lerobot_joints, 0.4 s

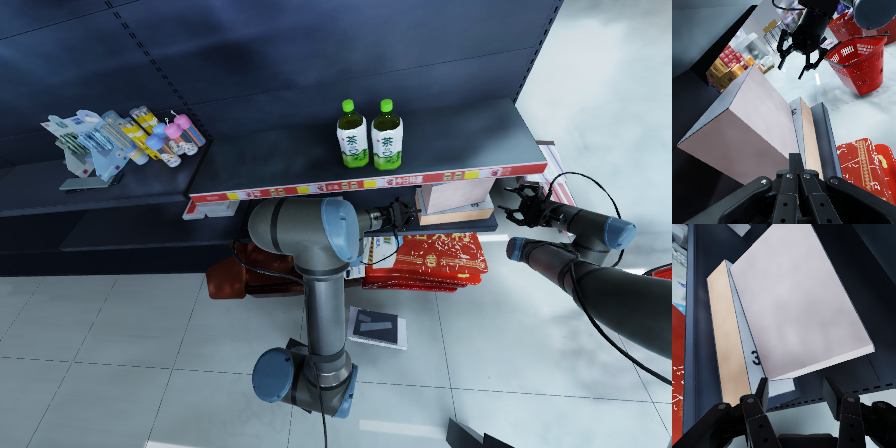R joints -85 -142 -89 15 132 -85, 792 -183 703, 53 74 -41, 63 -2 78, 61. L joints -78 -130 -121 33 38 68, 650 91 713, 62 -69 -37, -75 -38 -54, 0. Camera 121 39 1493, 42 35 -84, 38 -90 -19
{"right_j1.pos": -84.7, "right_j2.pos": -142.1, "right_j3.pos": -89.1, "right_j4.pos": 15.3, "right_j5.pos": 132.0, "right_j6.pos": -84.6, "right_grip.pos": 70, "left_j1.pos": -78.0, "left_j2.pos": -130.4, "left_j3.pos": -120.7, "left_j4.pos": 33.0, "left_j5.pos": 37.6, "left_j6.pos": 68.0, "left_grip.pos": 0}

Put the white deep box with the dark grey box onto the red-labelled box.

{"right_j1.pos": -81.7, "right_j2.pos": -134.2, "right_j3.pos": -107.7, "right_j4.pos": 42.4, "right_j5.pos": 120.4, "right_j6.pos": -68.1, "right_grip.pos": 69, "left_j1.pos": -76.7, "left_j2.pos": -117.6, "left_j3.pos": -135.9, "left_j4.pos": 41.7, "left_j5.pos": 43.1, "left_j6.pos": 68.0, "left_grip.pos": 0}
